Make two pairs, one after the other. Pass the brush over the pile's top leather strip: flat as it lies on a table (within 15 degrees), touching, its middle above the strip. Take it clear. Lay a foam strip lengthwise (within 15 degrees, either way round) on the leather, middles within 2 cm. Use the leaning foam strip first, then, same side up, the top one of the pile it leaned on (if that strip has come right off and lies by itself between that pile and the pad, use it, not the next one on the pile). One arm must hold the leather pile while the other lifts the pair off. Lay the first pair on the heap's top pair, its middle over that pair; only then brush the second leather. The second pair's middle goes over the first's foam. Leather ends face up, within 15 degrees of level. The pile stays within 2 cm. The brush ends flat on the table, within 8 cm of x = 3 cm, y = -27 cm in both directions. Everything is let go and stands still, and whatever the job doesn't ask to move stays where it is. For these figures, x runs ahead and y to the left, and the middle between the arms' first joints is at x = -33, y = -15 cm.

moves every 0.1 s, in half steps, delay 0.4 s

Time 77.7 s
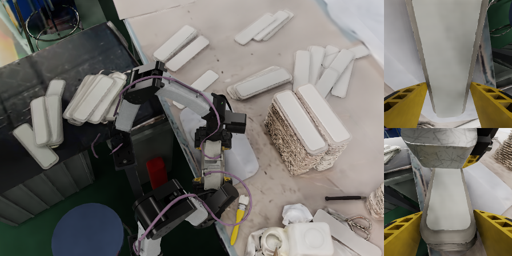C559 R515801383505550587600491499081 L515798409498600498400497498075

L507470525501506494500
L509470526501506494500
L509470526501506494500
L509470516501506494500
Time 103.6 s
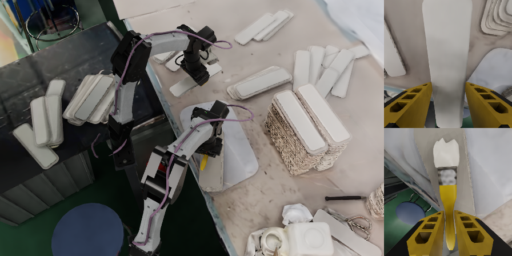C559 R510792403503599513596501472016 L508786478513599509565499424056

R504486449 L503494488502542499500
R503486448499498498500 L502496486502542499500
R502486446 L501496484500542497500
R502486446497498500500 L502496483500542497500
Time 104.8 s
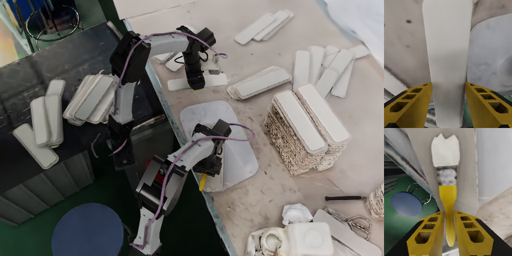C559 R509797385499600506596502473016 L508787473517599501517498402056

R494460469 L504494479499542498500
R491448469 L504494479499542498500
R500446447 L508494464499542498500
R512450423 L508494448497542500500
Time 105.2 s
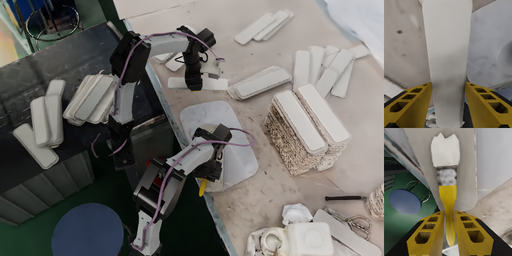C559 R509796381500600504596501473016 L507787471517599498498498400056

R514462426 L507494450497532500500
R523482422503498500500 L503494445496530498500
R531498426 L502496446496530498500
R542506423506496501500 L502496440497534500500
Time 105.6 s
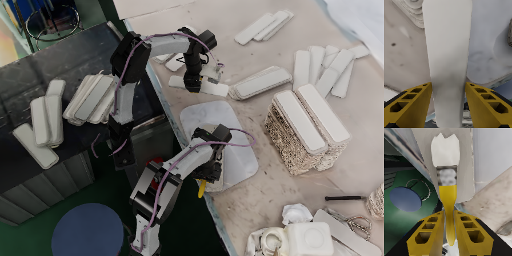C559 R509791377500600504596501473016 L507787468516599495479499402056

R553504427510496497500 L507496440497536500500
R554502436514494495500 L507496440496538501500
R556502445516492495500 L503498442496536501500
R556508448516492495500 L501498442496536501500
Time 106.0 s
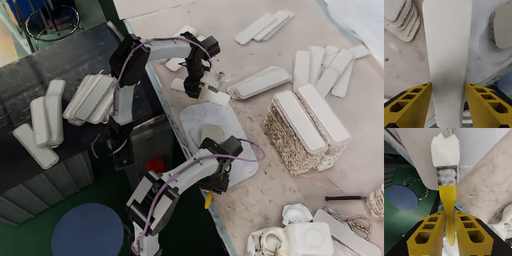C559 R515789366501600504595501470016 L508787460515599492464499407056

R556516448515492496500 L498498441496536501500
R551524448513492497500 L499496443494536499500
R536550462513492500500 L499496443494538499500
R523574475511492502500 L499496440496540501500
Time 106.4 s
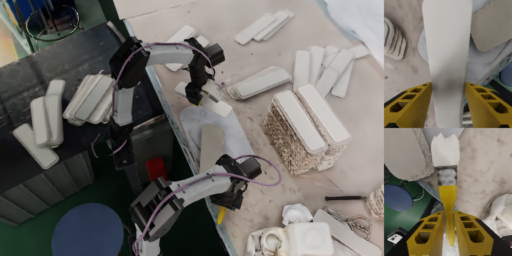C559 R524790355502600506594500467016 L509786453514599490449499414056

R510580487510492503500 L499498446496536501500
R506574498508492501500 L499498440494540502500
R505564504509492498500 L499498433494544502500
R502542506509494498500 L500498424495550504500
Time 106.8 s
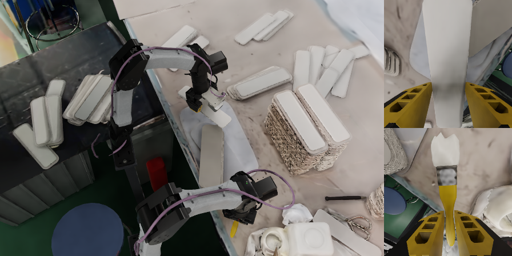C559 R535794345505599511594499465016 L510786444512598487433499426056

R500524503509496498500 L501498422495552504500
R498510501507498500500 L501498422495552504500
R492508499506498501500 L503498425494552502500
R489508498505498504500 L506498422494552502500
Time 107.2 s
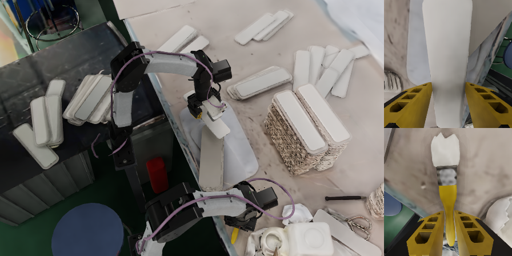C559 R536805344503599512595501468016 L511786436509598485419499441056

R488508497505498504500 L509498420494552502500
R489506496 L513500415495552504500
R490504497 L512504413495552506500
R490500497 L504506439496536508500
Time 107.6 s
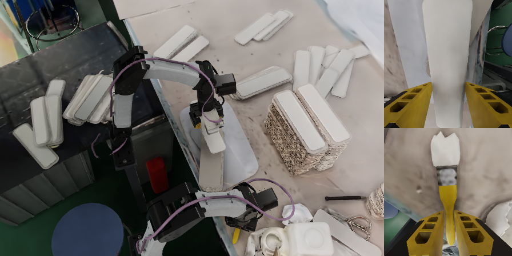C559 R537806345505599514595499468016 L511786426505598483408498462056

R493498498 L501520452496524508500
R493498498 L498530461496514508500
R493498498 L502538463496510508500
R494498499 L504540462496510505500
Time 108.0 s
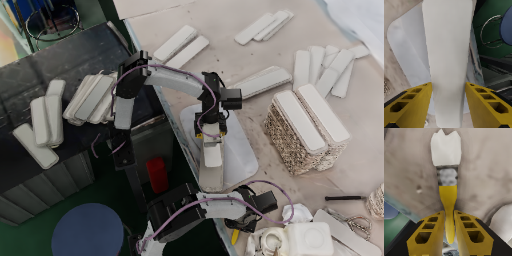C559 R536807345505599516595501469016 L513786412502598482400500492057

R496498498 L501536472496506505500
R497498500 L497536482498502507500
R496498498 L497536492496500508500
L495538494496498508500
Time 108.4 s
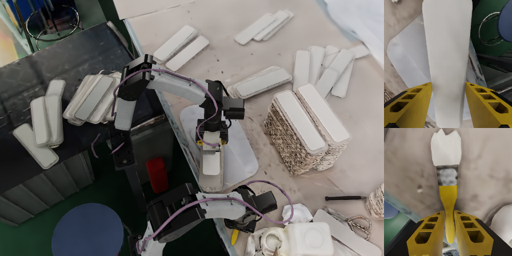C559 R536807345504599516595501469016 L514788407499598482400499500057

L494538495496498508500
L494536495496498508500
R506498501 L494536495496498508500
R506498501 L494532495496498508500
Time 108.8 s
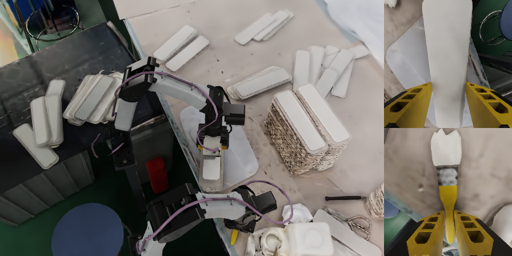C559 R535807345504599516595501469016 L515791404500598482400500503057

R506498501 L494526495496498508500
R504498502 L494520495496498508500
R506498501 L494520495496498508500
R504498502 L492520496497498510500
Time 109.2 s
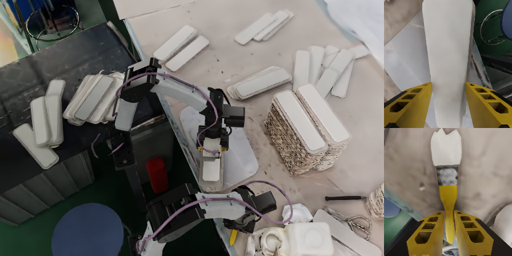C559 R535807344503599516595502469016 L515794404500598482400500503056

R506498501 L491520494497498510500
R504498502 L492516496497498510500
R506498501 L493506498
R504498502 L496500498
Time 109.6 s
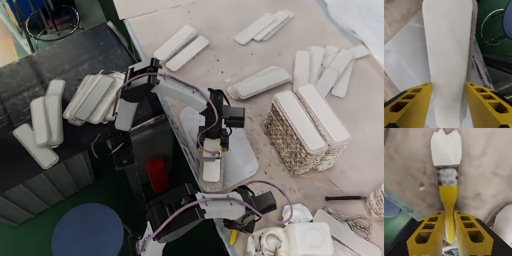C559 R535807344503599516595502469016 L515795404500598482400501503056

R506498501 L497498500
R504498502 L497498500
R506498501
R504498502
